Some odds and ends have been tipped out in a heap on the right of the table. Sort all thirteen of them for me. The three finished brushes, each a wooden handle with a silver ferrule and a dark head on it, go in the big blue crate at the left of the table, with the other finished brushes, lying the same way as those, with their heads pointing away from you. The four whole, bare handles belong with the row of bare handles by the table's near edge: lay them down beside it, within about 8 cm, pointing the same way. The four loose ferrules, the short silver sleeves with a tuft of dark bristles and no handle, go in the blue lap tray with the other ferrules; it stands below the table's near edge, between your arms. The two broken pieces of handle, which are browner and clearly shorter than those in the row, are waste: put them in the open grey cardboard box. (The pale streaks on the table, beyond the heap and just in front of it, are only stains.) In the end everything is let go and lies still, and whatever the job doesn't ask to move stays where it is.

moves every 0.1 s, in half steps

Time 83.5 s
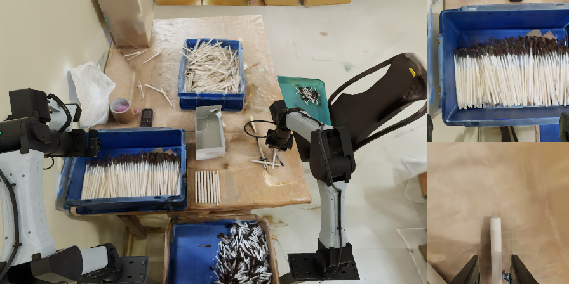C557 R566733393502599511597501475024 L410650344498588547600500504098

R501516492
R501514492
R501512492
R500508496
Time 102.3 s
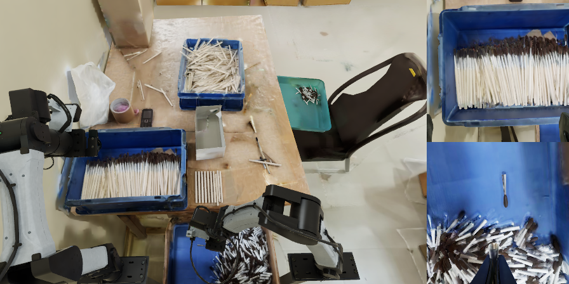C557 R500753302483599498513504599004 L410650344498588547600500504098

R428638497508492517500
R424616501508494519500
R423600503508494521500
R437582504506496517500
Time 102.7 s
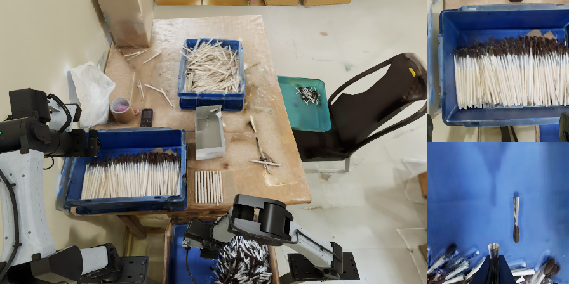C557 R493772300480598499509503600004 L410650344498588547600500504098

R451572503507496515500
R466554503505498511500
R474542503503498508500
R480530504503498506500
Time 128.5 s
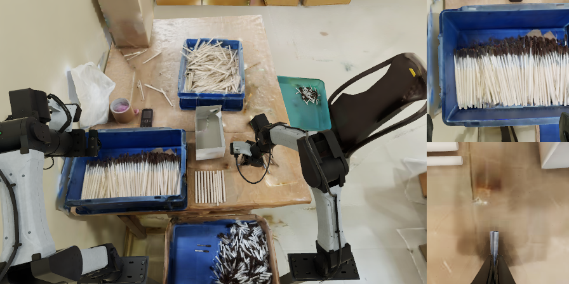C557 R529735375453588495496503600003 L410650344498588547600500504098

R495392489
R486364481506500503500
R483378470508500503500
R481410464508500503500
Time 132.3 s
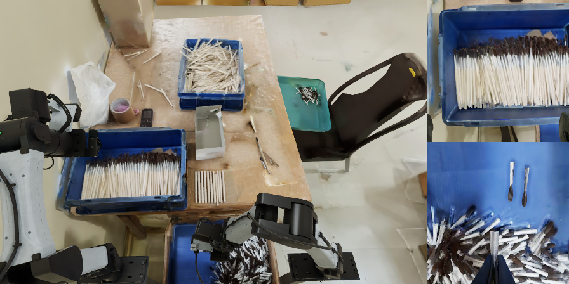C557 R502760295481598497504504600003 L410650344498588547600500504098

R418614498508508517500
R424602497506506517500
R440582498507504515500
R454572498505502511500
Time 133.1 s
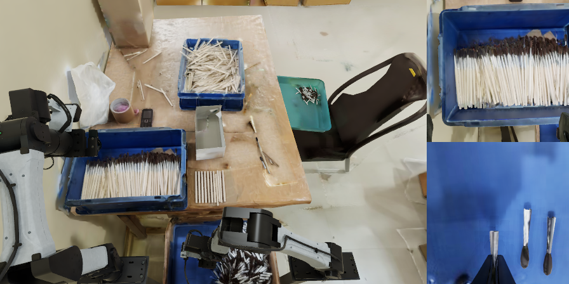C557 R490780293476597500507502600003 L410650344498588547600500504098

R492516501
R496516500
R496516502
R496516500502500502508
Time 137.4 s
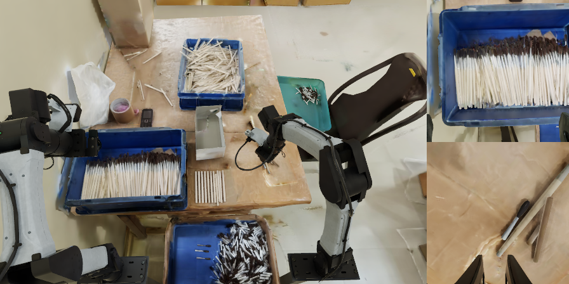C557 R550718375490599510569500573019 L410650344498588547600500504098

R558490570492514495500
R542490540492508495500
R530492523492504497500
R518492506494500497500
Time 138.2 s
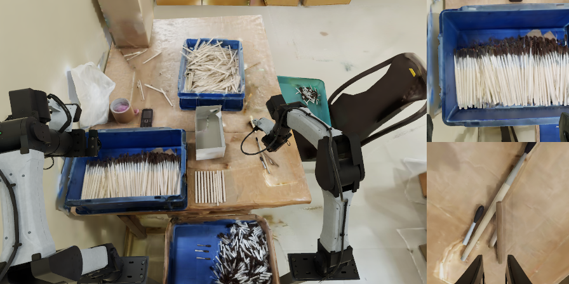C557 R556718383492599509573500568019 L410650344498588547600500504098

R506494499
R506494501
R504496500
hold
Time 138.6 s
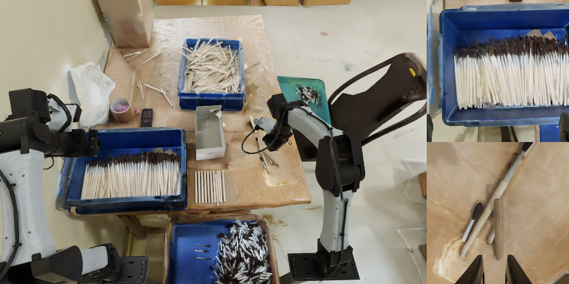C557 R557717383493599508573500569019 L410650344498588547600500504098

hold
hold
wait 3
R498518502
R498534502
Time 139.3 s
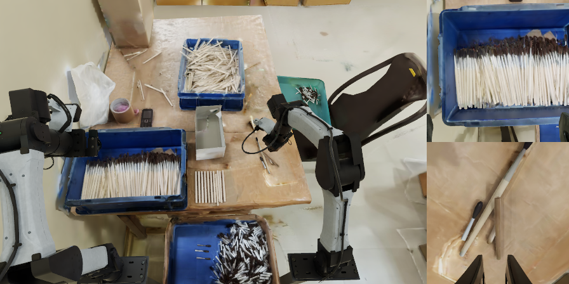C557 R557717383493599508572500569019 L410650344498588547600500504098

R498560502
R498580500
R498574498
R498556502
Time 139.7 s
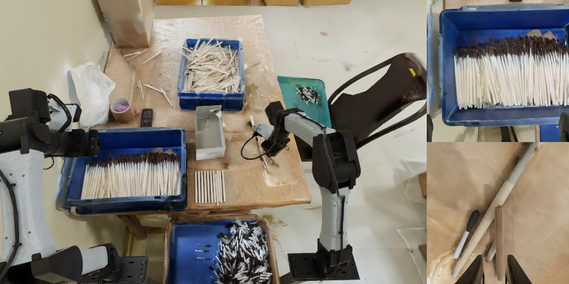C557 R557728382493600506572501569019 L410650344498588547600500504098

R495536506
R495528506
R498530502
R498534496
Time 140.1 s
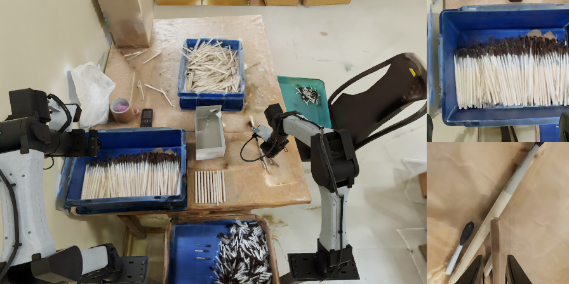C557 R557731384493599508572500569019 L410650344498588547600500504098

R499528494
R499520492
R499514494
R499512494
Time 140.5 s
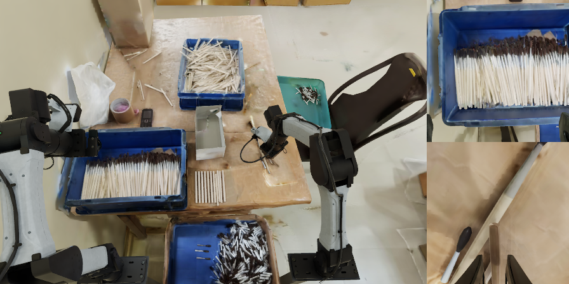C557 R557732384493599508572500569019 L410650344498588547600500504098

R501510492
R501510492
R499508492
R498504496
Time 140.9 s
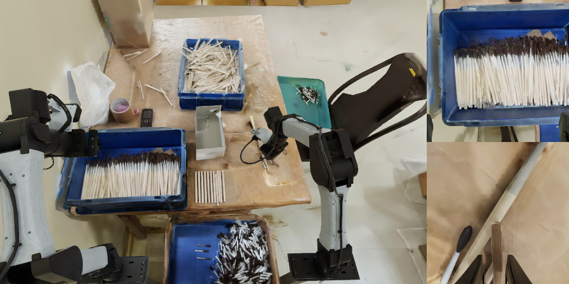C557 R557734383493599508572500569019 L410650344498588547600500504098

hold
hold
hold
hold
R500500500500502500495
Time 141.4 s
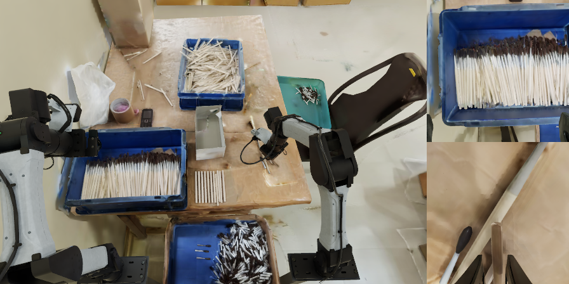C557 R557734383493599508572500569018 L410650344498588547600500504098

R500500500500502500495
R500500500500500500494
R500500500500500500495
R500500500500500500495
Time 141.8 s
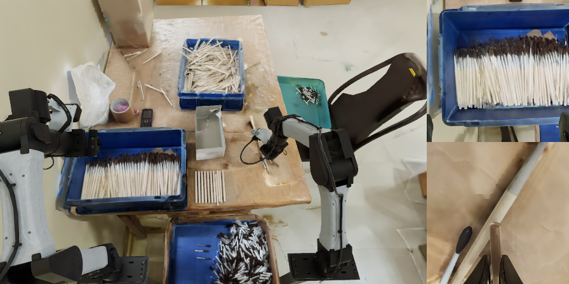C557 R557734383493599508572500569009 L410650344498588547600500504098

R500500500500500500495
R500500500500500500495
R500500500500500500495
R500492500
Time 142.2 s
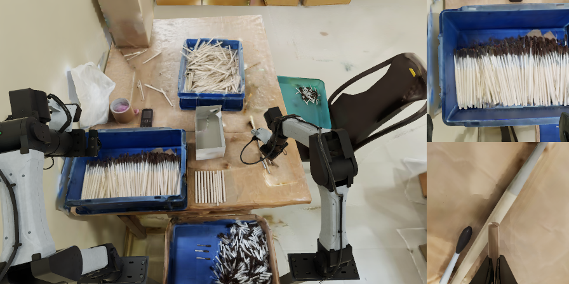C557 R557734383493599508572500569005 L410650344498588547600500504098

R500482500
R500456500500500500507
R500430500
R485400511
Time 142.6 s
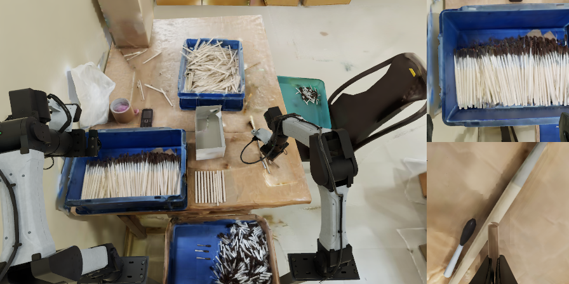C557 R558732382494600505572501569005 L410650344498588547600500504098

R468376521
R460390522506502503500
R457420512
R472454495
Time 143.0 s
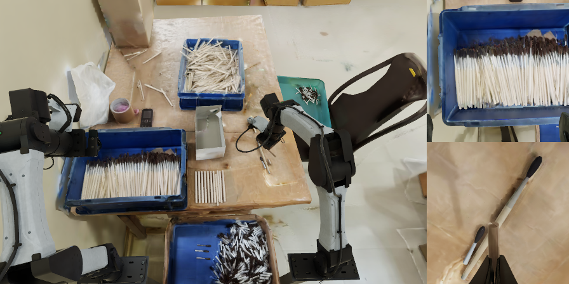C557 R552720387492599509572500569005 L410650344498588547600500504098

R489476491
R499484494
R500486500
R498484502
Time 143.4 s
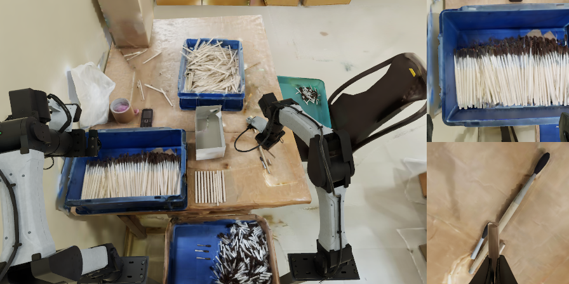C557 R551719386493600506573501568005 L410650344498588547600500504098

R497484506
R498488504
R498492502
hold
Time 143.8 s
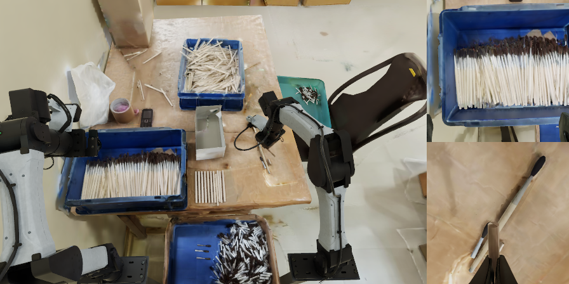C557 R551717386493599507573501568005 L410650344498588547600500504098

hold
hold
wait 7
R491488505506506501500
R483476510512514501500
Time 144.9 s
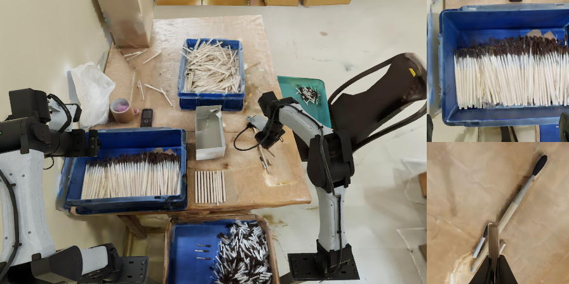C557 R550717386493599507574501567005 L410650344498588547600500504098

R460448520527534507500
R441420532541552510500
R416396540552570519500
R397388548558580526500
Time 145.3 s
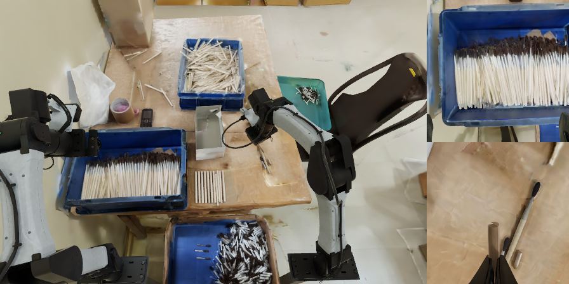C557 R538707388491596525587495550005 L410650344498588547600500504098

R373416548552576527500
R359442549546568526500
R355462550538556524500
R361492549530548521500
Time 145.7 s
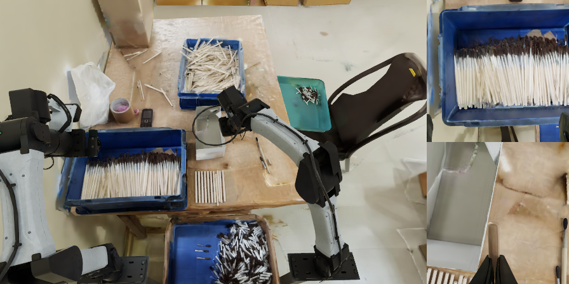C557 R512694392487587548597500526005 L410650344498588547600500504098

R394516540519542514500
R420520535515536509500
R455516528512530505500
R478510522508524501500
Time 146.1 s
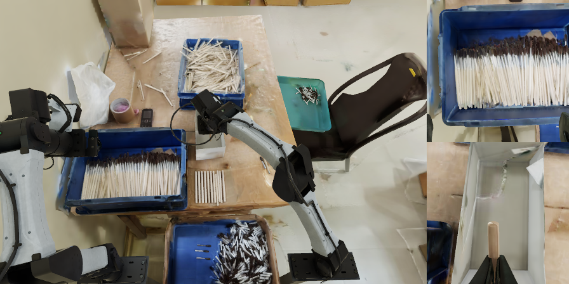C557 R496695395487582556599506513005 L410650344498588547600500504098

R496512518506516497500
R507516515505512494500
R511522511503508494500
R509522511503506494500
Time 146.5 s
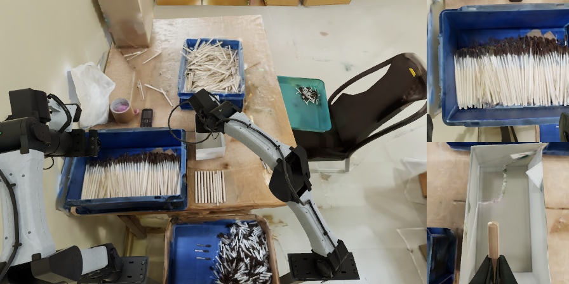C557 R495694396489581557599507510005 L410650344498588547600500504098

R507522511503506494500
R509522511503506494500
R507522511501504494500
R503520508
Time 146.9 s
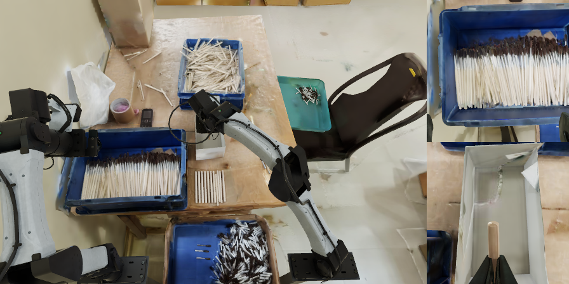C557 R496696397492581558600505508005 L410650344498588547600500504098

R501514506
R499498506
R500486504
R500484504
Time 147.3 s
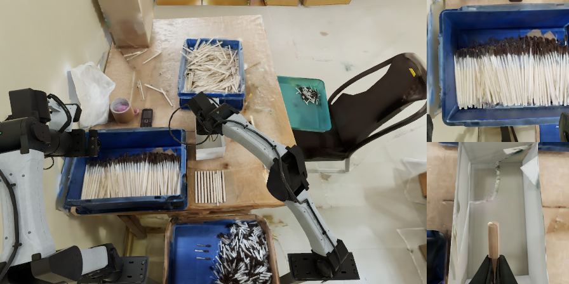C557 R496698397493582557600503507005 L410650344498588547600500504098

R498486502
R498486502
R498490502
R500494500
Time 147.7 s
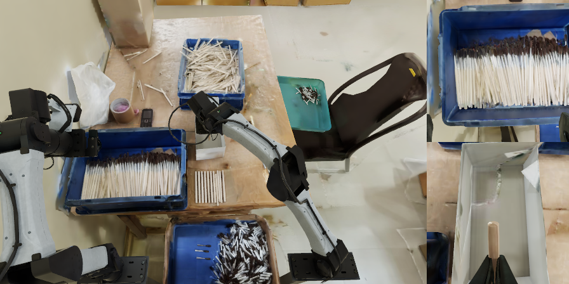C557 R496697397492581558600504507005 L410650344498588547600500504098

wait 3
R500510504
R501524510
R498556524
R497590536
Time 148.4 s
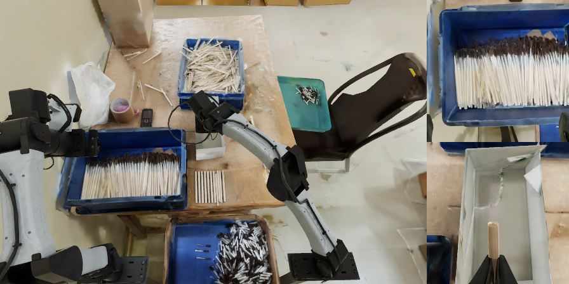C557 R495697399491580559600506507005 L410650344498588547600500504098

R500620542
R502638542494500495500
R499626530
R496604518
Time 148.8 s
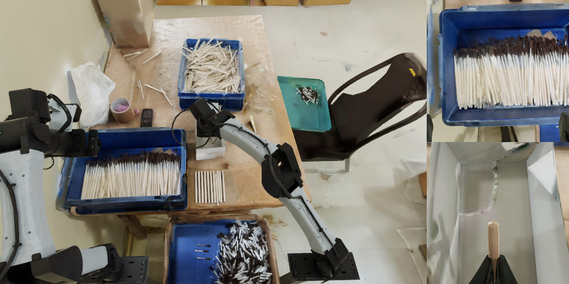C557 R496714405494581558600504505005 L410650344498588547600500504098

R493582507
R493572505
R496564504
R498562500
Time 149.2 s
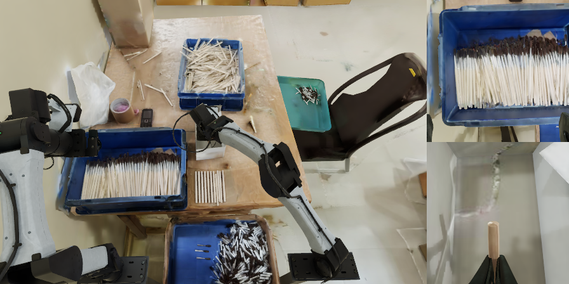C557 R495720406493580560600505506005 L410650344498588547600500504098

R500552498
R500544496
R502540496
R503540494494498497500
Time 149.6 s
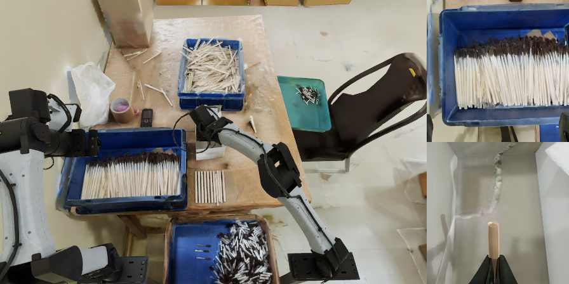C557 R495721406492579560600505506005 L410650344498588547600500504098

R505542492494498497500
R505542492494498497500
R505538492494498497500
R502524496
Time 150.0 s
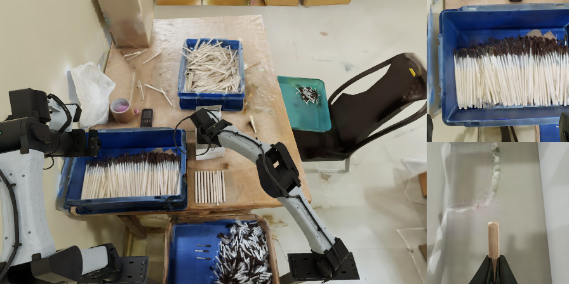C557 R495726405493581559600504506005 L410650344498588547600500504098

R500508500
hold
R502498500500500500514
R502498500500500500514
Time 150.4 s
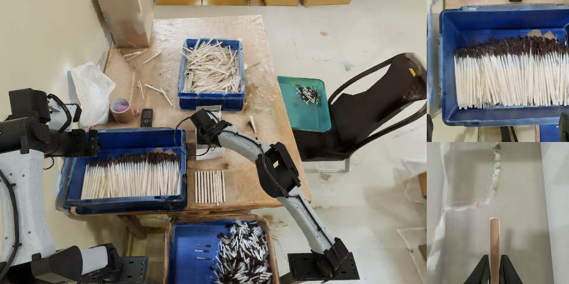C557 R495726405492581558600505507014 L410650344498588547600500504098

R502498500500500500509
R502496500
R500496500
R500494500
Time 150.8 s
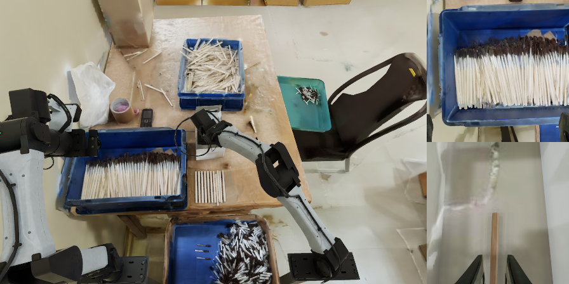C557 R496727405493581558600504507019 L410650344498588547600500504098

R498494500
R498494500
R498494500
R498494500
R500494500
R498494500
R498494500
R498492500
R498494500
R500486500
R498478500
R498468500
R500460502
R498450502
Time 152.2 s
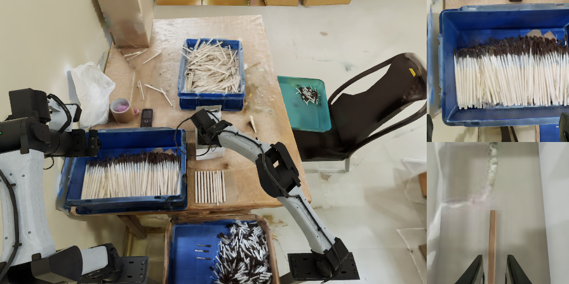C557 R496726405493582557600504506019 L410650344498588547600500504098

R496442504
R496440504
R496434504
R499424494
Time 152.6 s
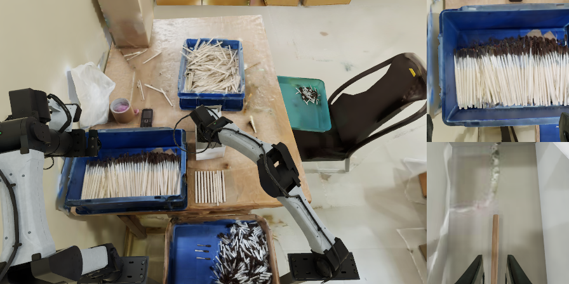C557 R496722405493582557600504506019 L410650344498588547600500504098

R502418484
R505402470
R506388462
R520390456500500502500
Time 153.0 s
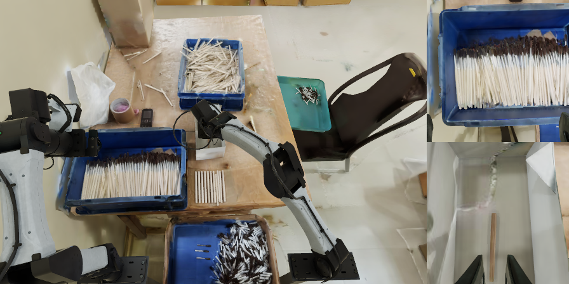C557 R497711403493581558600504507019 L410650344498588547600500504098

R533402449
R587438454488498495500
R632466462480498494500
R663480475476496494500
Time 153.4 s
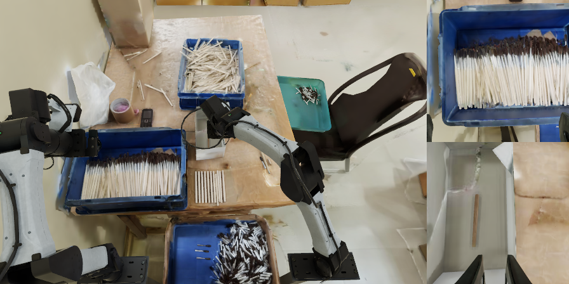C557 R510703395494585552600503507019 L410650344498588547600500504098

R680484487476494494500
R661504481465488493500
R636528469453480491500
R600556461441474490505
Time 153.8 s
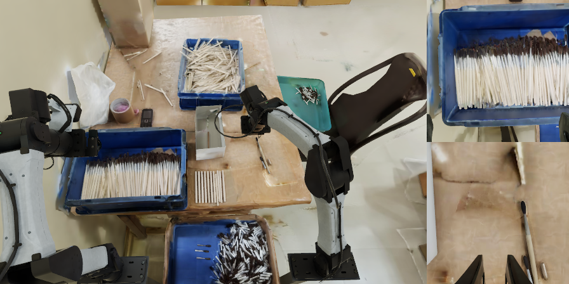C557 R539703395498593538600500506020 L410650344498588547600500504098

R579574455435472490505
R554578459438474492505
R549580452440476492500
R535558453452482493500
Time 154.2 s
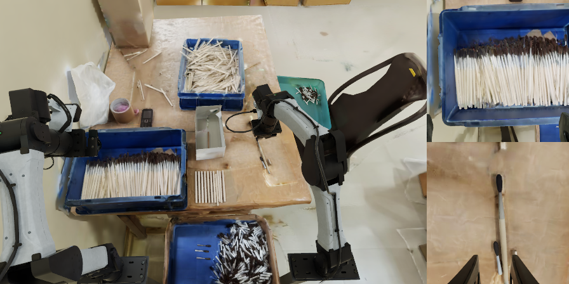C557 R549714393500599513599498516025 L410650344498588547600500504098

R526534462464486497500
R511516469476490498500
R504510476482494500500
R502510480486496499500
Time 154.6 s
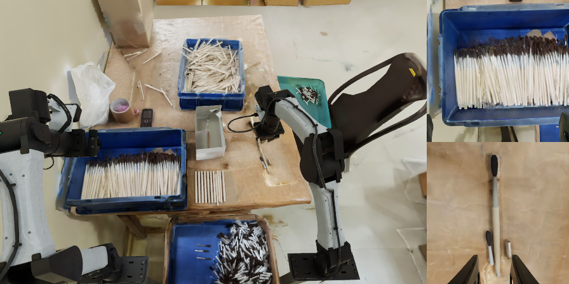C557 R551715391500600505598499521025 L410650344498588547600500504098

R502512484488498499500
R504514484488498499500
R503514486488498499500
R503512488490500499500
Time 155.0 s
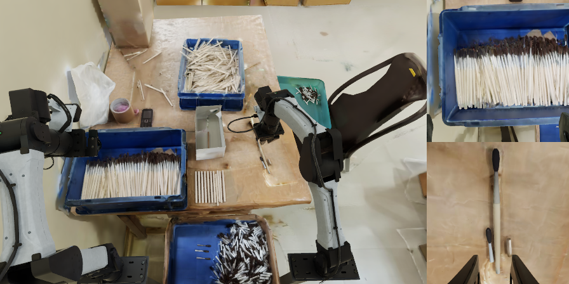C557 R551717390500600502598499522025 L410650344498588547600500504098

R503506492494500499500
R503500494
hold
hold
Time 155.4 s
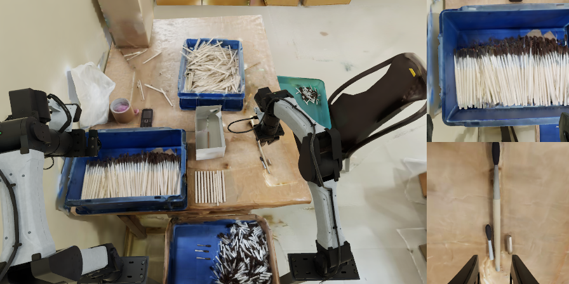C557 R551717389501600500598499522025 L410650344498588547600500504098

hold
R500510502
R500524502
R500552504
R500578504
R497578506
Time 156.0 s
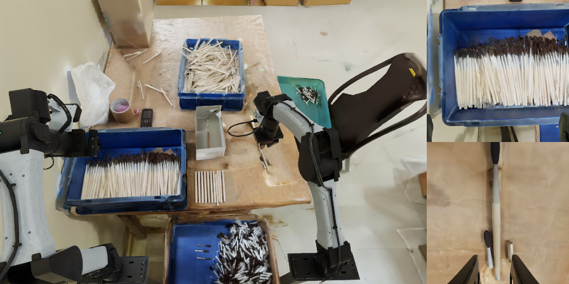C557 R552723388501600499598499522025 L410650344498588547600500504098

R497572510
R497552510
R497540510
R497536508
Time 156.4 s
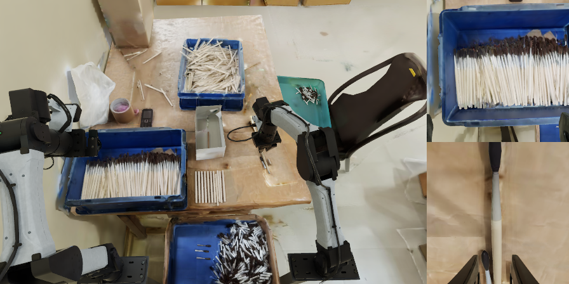C557 R552730389501600500598499522025 L410650344498588547600500504098

R498536504
R500538500
R500538498
R500530498
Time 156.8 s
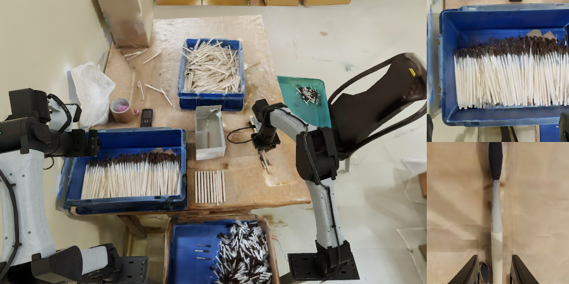C557 R551733389500600500598499522025 L410650344498588547600500504098

R500524498
R500518498
R500516498
R500516496
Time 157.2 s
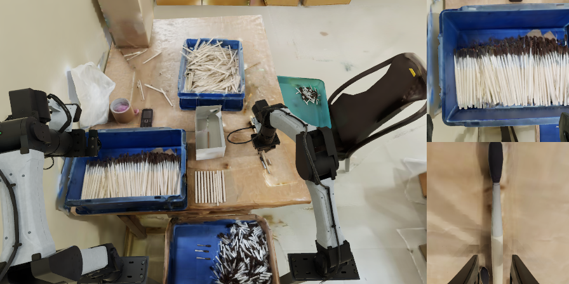C557 R551734389500600501598500522025 L410650344498588547600500504098

R500516496
R500516496
R500512498
R500506500
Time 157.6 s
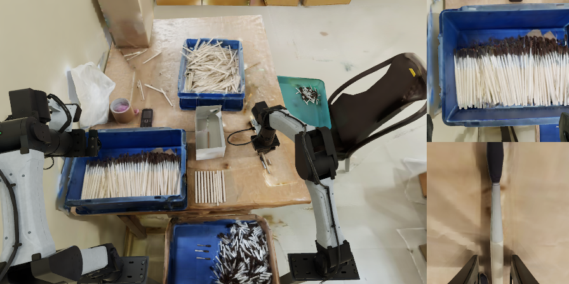C557 R551736389501600500598499522025 L410650344498588547600500504098

hold
hold
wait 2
R500498498500500500495
R500498500500500500495
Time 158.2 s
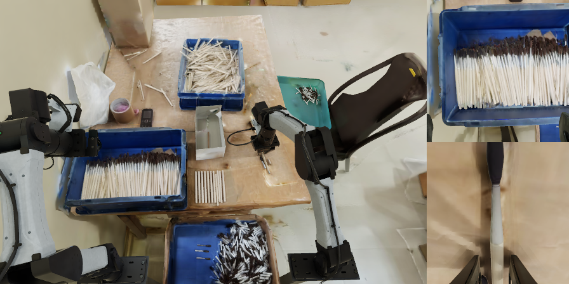C557 R551736389500600500598500522022 L410650344498588547600500504098

R500498500500500500494
R500498500500500500494
R500498500500500500494
R500498500500500500494
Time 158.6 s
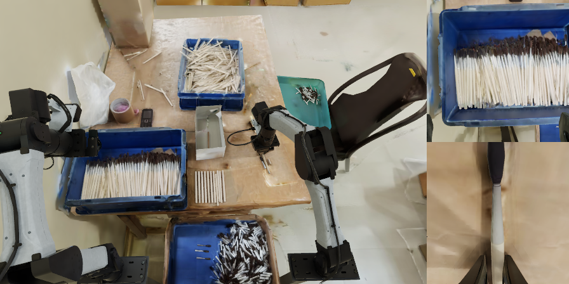C557 R551736389500600500598500522014 L410650344498588547600500504098

R500498500500500500495
R500498500500500500495
R500498500500500500495
R500498500500500500495
